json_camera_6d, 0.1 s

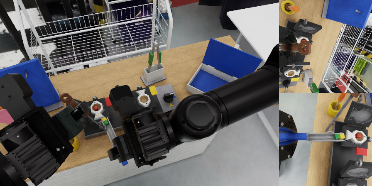R -55 167 619, -28 36 89, 89 -24 38, 15. L -156 40 569, 3 -20 98, 84 -53 -14, 16. Camera 835, 0 -56 -83
{"right": {"position": [-0.055, 0.167, 0.619], "rotation": [-0.354, -0.901, 0.250, 0.891, -0.244, 0.382], "gripper": 0.015}, "left": {"position": [-0.156, 0.040, 0.569], "rotation": [-0.546, -0.824, -0.153, 0.837, -0.530, -0.136], "gripper": 0.016}}

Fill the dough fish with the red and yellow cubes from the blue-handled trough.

{"right": {"position": [-0.024, 0.163, 0.622], "rotation": [-0.357, -0.901, 0.248, 0.890, -0.246, 0.384], "gripper": 0.000}, "left": {"position": [-0.122, 0.036, 0.572], "rotation": [-0.540, -0.828, -0.152, 0.841, -0.523, -0.136], "gripper": 0.000}}
